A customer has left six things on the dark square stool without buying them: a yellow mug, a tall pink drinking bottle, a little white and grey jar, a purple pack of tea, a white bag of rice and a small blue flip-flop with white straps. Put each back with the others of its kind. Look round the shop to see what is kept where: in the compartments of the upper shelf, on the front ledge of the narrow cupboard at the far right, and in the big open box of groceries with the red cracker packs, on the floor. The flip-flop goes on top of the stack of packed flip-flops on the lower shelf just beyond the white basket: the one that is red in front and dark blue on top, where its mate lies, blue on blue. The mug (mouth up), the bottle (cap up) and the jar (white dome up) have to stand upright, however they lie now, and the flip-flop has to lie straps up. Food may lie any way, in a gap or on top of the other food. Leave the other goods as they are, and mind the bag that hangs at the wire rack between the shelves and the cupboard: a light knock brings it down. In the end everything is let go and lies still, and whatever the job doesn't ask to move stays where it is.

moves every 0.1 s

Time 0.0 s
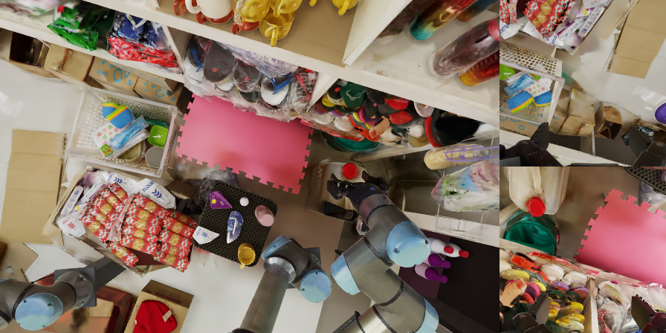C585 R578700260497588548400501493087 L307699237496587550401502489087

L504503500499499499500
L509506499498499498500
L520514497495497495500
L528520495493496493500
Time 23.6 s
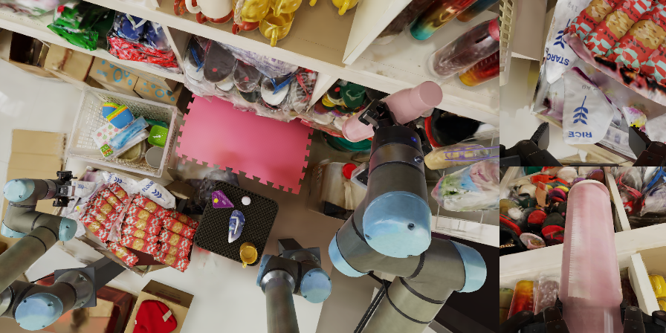C585 R581634293536562569414495550051 L320813248500600500492500400087

R532458547503489496490
R531464544502490496490
R526475536501491496490
R522480531501493496490
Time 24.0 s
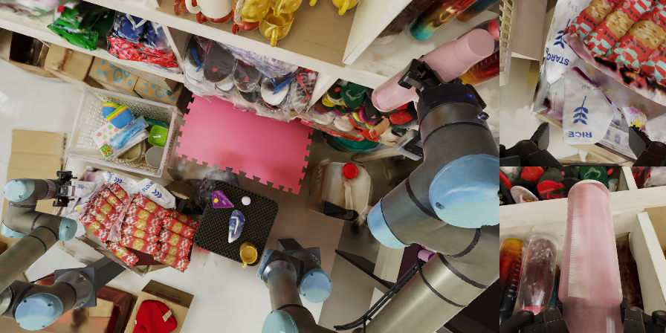C585 R591621307531558575408498539051 L320813248500600500492500400087

R515489521501495497490
R511492514500497498490
R505498506
R503499503
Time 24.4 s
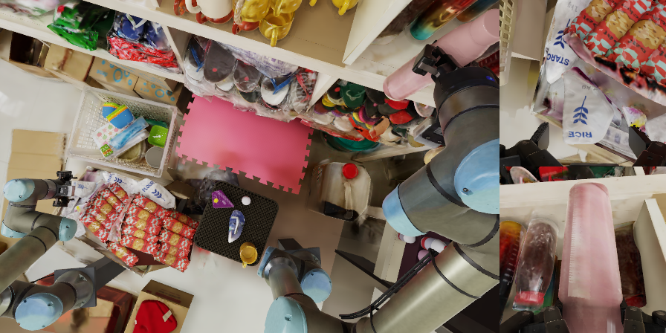C585 R594618312529558576406500535051 L320813248500600500492500400087

R501502501
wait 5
R502501505
R504501509
R508502519
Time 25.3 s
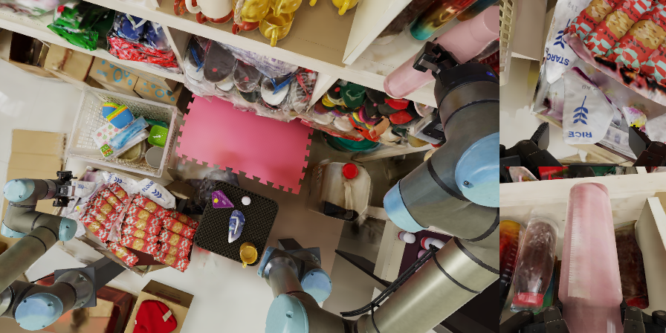C585 R595619314529558576406500535051 L320813248500600500492500400087

R510503526
R512504532
R511504532
R510504529
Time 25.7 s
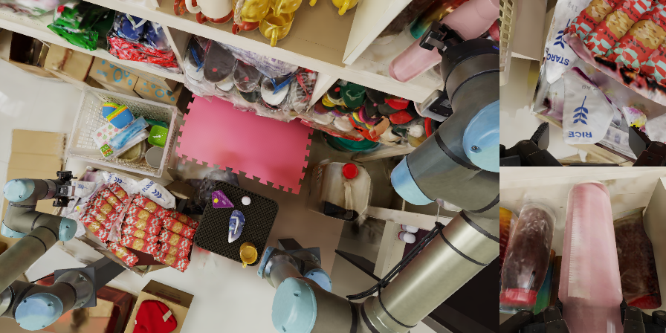C585 R599621325529558576406500535051 L320813248500600500492500400087

R509504527
R507506521
R505508517
R503511510
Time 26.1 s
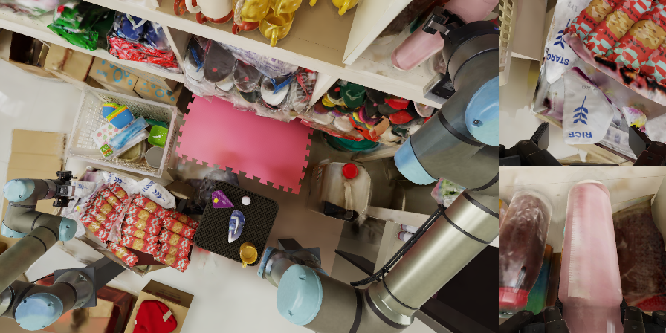C585 R602623332529558576406500535051 L320813248500600500492500400087

R502512507
R500509502
R499504500
R498500499501500500524
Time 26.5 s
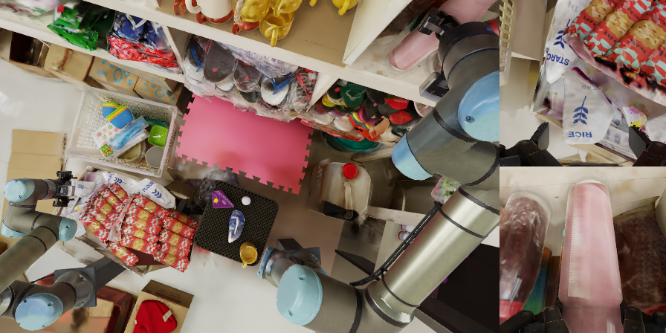C585 R603627333529558576406500535051 L320813248500600500492500400087

R499499499501500500524
R499498499501500500524
R499499499500500500519
R499499499500500500507
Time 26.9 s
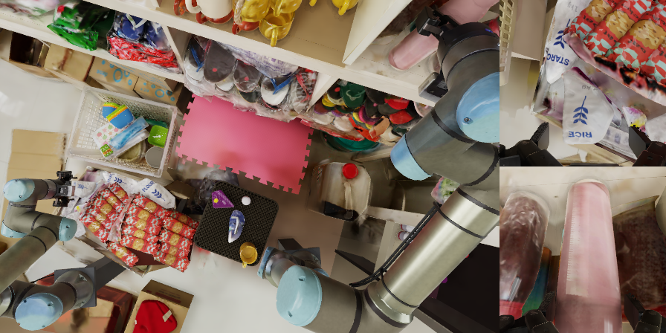C585 R603626333529557577406500535075 L320813248500600500492500400087

hold
hold
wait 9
R499499498 L504498499499502500500
R499497497 L508496498499504500500
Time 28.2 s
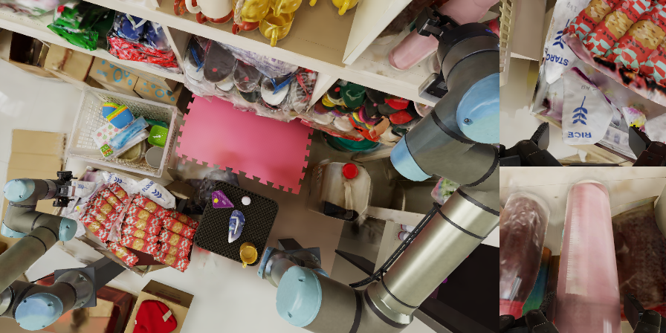C585 R602626333529557577406500535075 L321813247500600499491499400087

R497494492 L520490496498508499500
R496491488 L529486494498510498500
R493486481 L544479491497515498500
R492483477 L553476490496519498500
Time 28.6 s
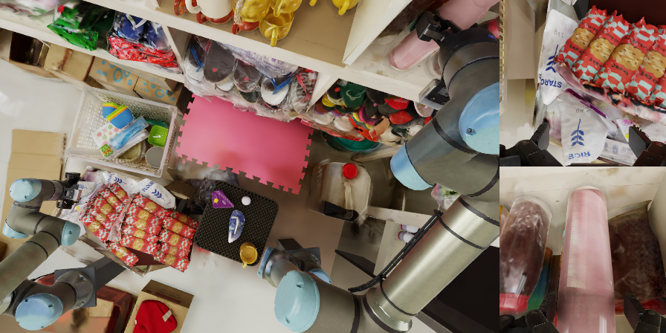C585 R600623328529557577406500535075 L332807245501600496477497403087

R491478472 L564473490496522498500
R490476469 L568474490496523498500
R490477471 L573475491498522498500
R491480474 L574477492498522498500
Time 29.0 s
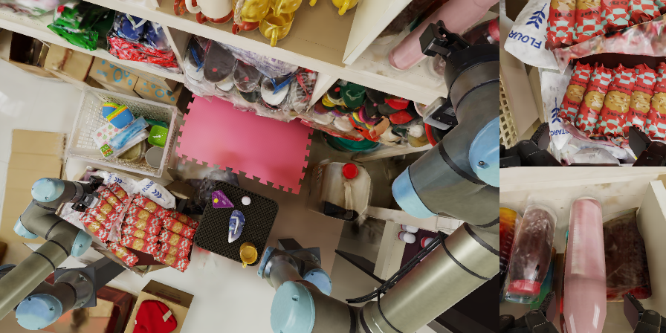C585 R596615318529557577406500535075 L356798241502600491451493413087

R495487483 L574481493499519498500
R497491488 L575483494499519499500
R499496495 L576486494500517499500
R500497497 L576488494500517499500
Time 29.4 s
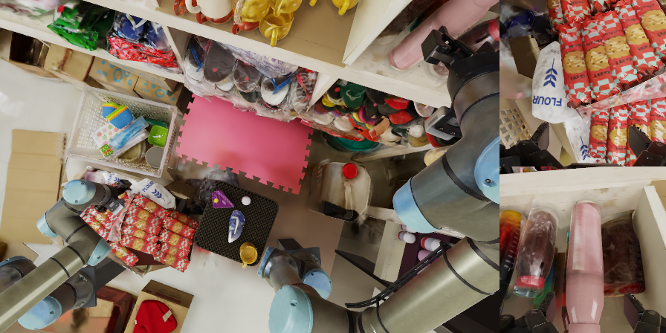C585 R595612314529557577406500535075 L383792239501600491432494427087

L576491493501515498500
L576493493501515498500
L576496492501513499500
L576497492501513499500
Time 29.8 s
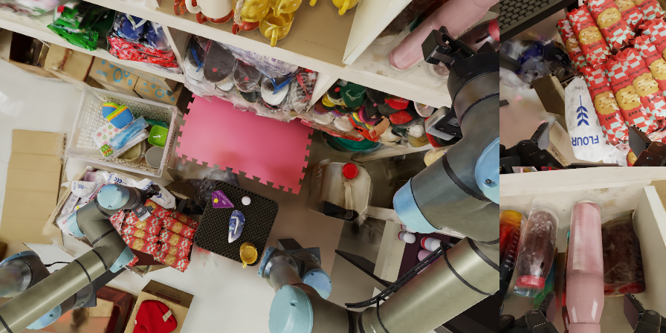C585 R595612314529557577406500535075 L411789236502600492420496440087

L576500491502512499500
L576501491502512499500
L577504492502511499500
L576505493502510499500
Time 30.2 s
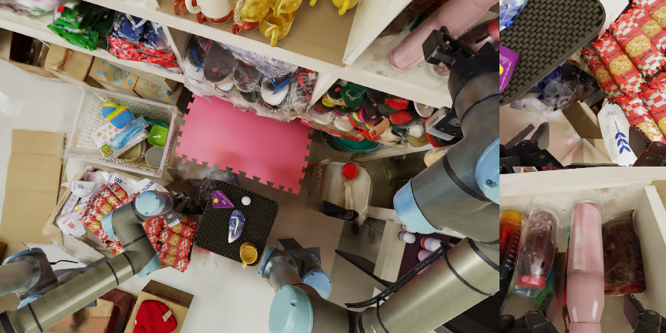C585 R595612314529557577406500535075 L439790233502600494412499452087

L575509495503510499500
L574510496503510500500
L567511501503509501500
L560511504503507501500
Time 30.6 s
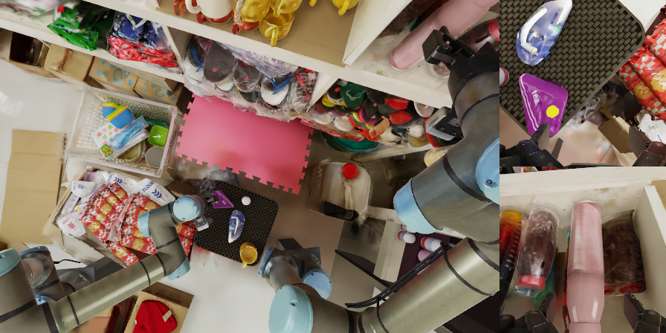C585 R595612314529557577406500535075 L464793232502600497407501463087

L545510509503505501500
L537508510502505502500
L523505510501503502500
L516504507501502501500
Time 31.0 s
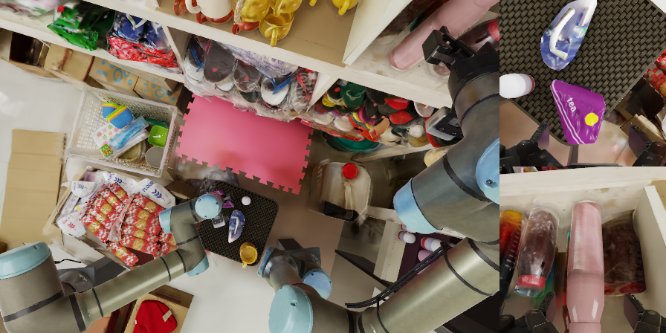C585 R595612314529557577406500535075 L477795235500600500405500468087

L505503504
L502502502
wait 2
L500505501
L500509501500501500500
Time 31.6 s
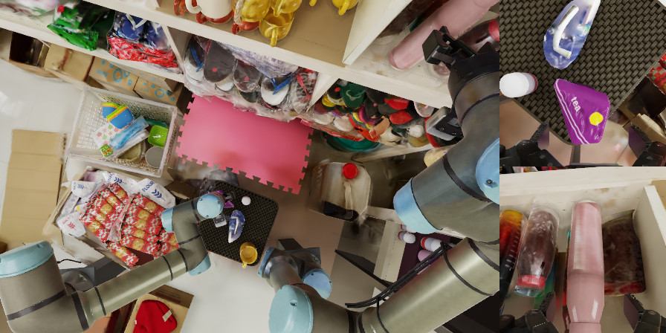C585 R595612314529557577406500535075 L478796236500600500405500468087

L500519501500503500500
L500527502500503501500
L500533502500503501500
L499533502
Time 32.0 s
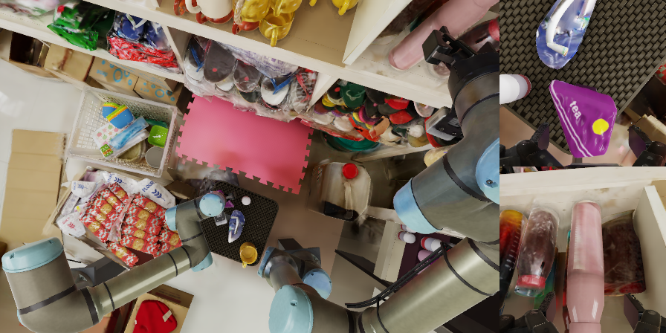C585 R595612314529557577406500535075 L478805237500600500404500472087

L499529501
L499527500
L499522500
L499520500
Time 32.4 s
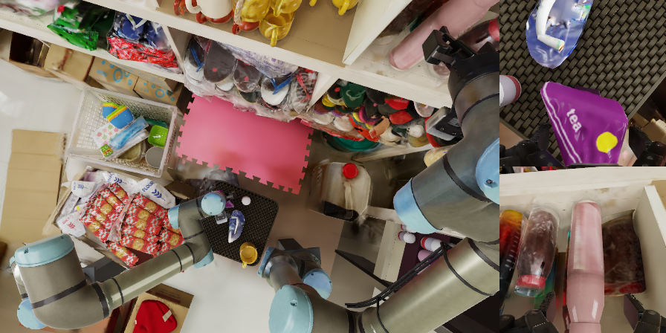C585 R595612314529557577406500535075 L478814237500600500404500472087

L499516500
L499514500
L499509500
L499506500
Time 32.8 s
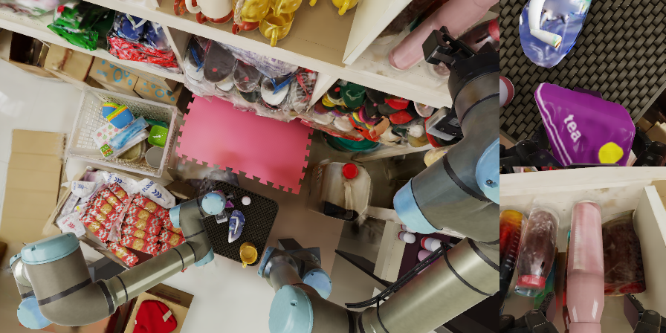C585 R595612314529557577406500535075 L478818237500600500404500472087

L499503500500500500460
L499502500500500500460
L499502500500500500460
L500501500500500500460
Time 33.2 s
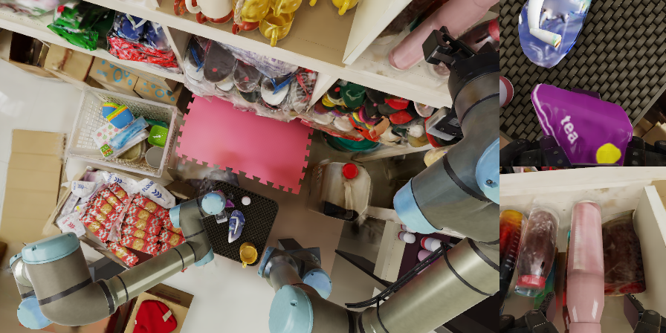C585 R595612314529557577406500535075 L478818237500600500404500472056

L499501500500500500460
L499501500500500500460
L499501500500500500460
L500501500500500500460
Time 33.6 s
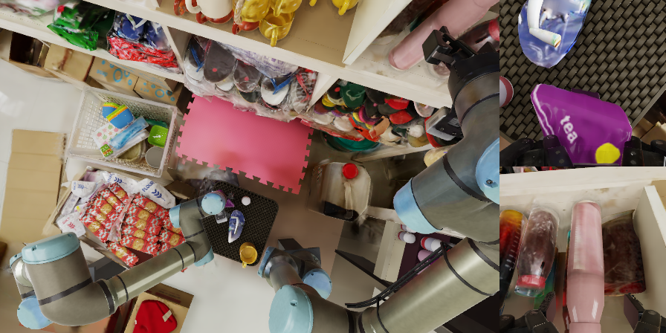C585 R595612314529557577406500535075 L478818237500600500404500472054

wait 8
L500496500
L500493500
L499483500
L501474501
L495466502499499500490
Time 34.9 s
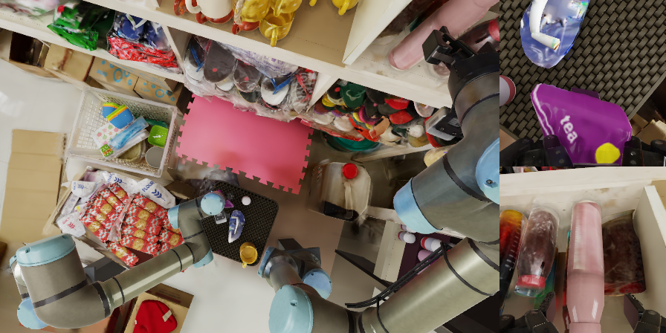C585 R595612314529557577406500535075 L477813236499600500404499472053

L489463502
L473467502498497502490
L463473502498496503490
L447483503496494504490
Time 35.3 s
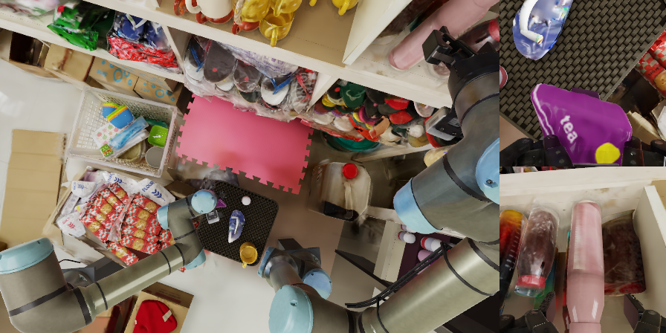C585 R595612314529557577406500535075 L467804237496600497405496468053

L439487502496493504490
L430489502496492504490
L427487501497492503490
L426484501497491501490
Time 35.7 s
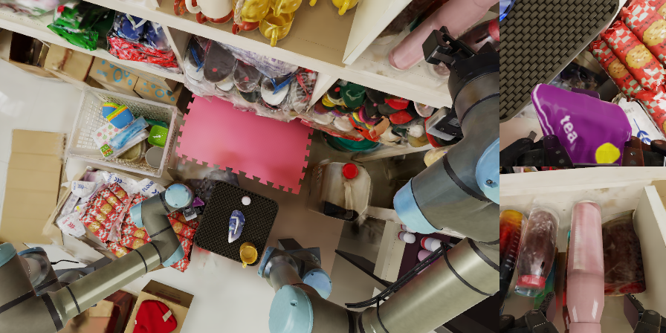C585 R595612314529557577406500535075 L442800238492599492409489460053

L426482499498490500490
L428480499499490499490
L428479498499490498490
L429478498500489496490
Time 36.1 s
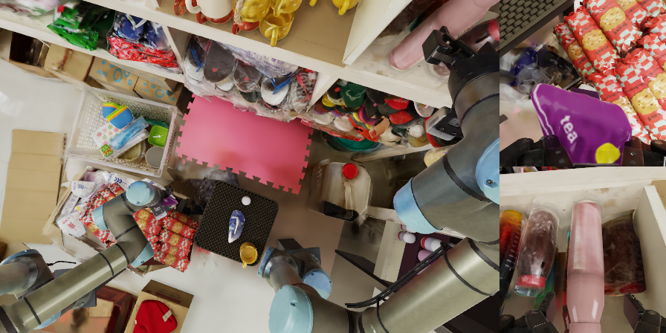C585 R595612314529557577406500535075 L415794237494599489415489449053

L428477497501488496490
L428478495503487495490
L428479494504487494490
L428482493505486493490
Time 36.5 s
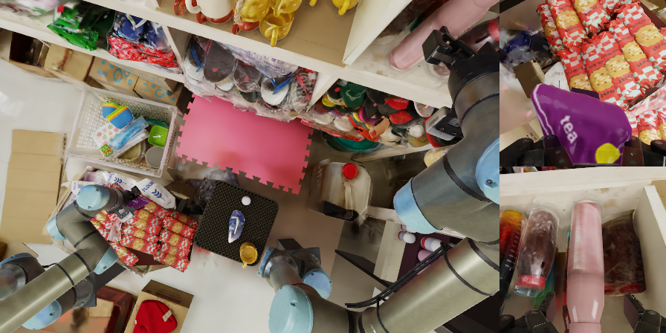C585 R595612314529557577406500535075 L389787235501600492423496436053

L428484493506486493490
L427488492508484492490
L426491492509483492490
L426497492510481493490
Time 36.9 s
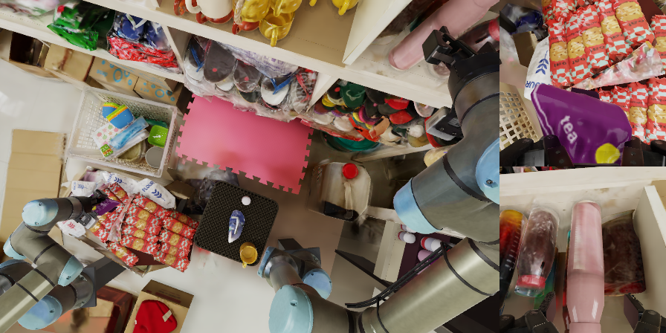C585 R595612314529557577406500535075 L362783232511599502438509422053

L427502493510481494490
L428512492509480496490
L429519493507479497490
L432529491503479500490
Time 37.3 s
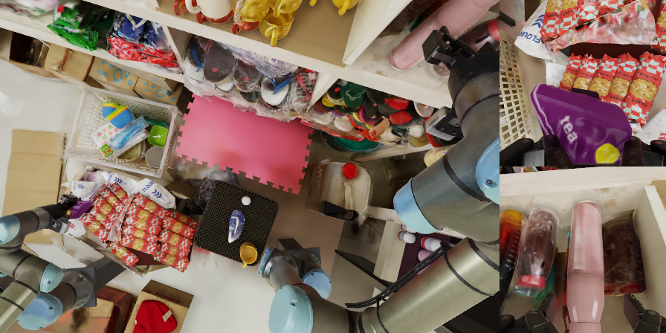C585 R595612314529557577406500535075 L336788230513598515460519411053

L434535490501479502490
L442544485496481504490
L447549482493483505490
L458548480491486504490
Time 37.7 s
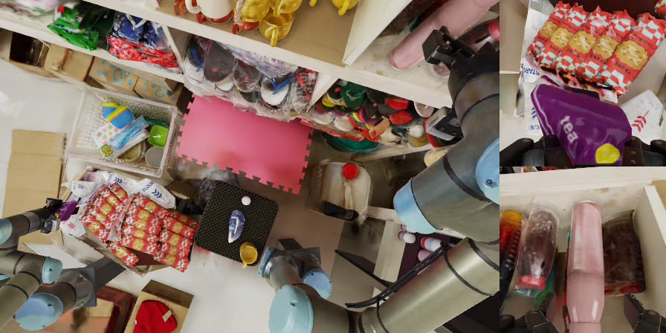C585 R595612314529557577406500535075 L315804224505599512480513403053

L465544480490489504490
L476535482492492503490
L481529484492494503490
L488519490496496501490
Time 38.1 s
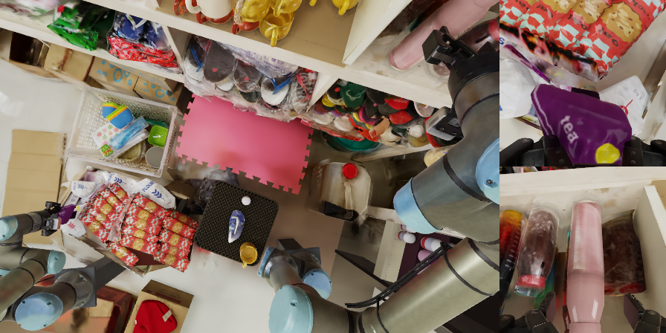C585 R595612314529557577406500535075 L306817218500600502490502401053

L492513493497497501490
L497505498
hold
hold
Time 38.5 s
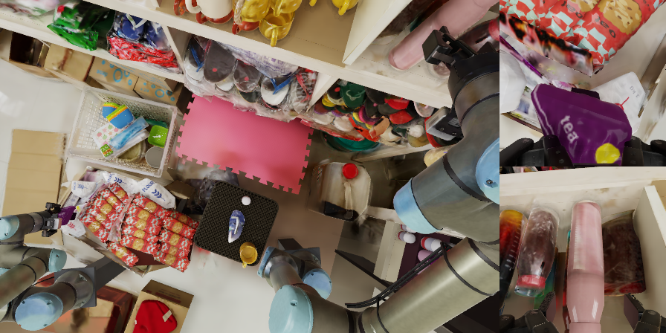C585 R595612314529557577406500535075 L305819216500600500492500400053

hold
L500502501
L500506501
L500515500
L500521500
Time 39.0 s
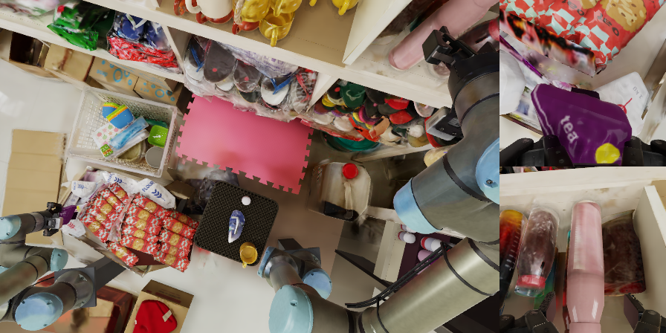C585 R595612314529557577406500535075 L305822217500600501492501400053

L500524499
L500522499
L500519499
L501517500
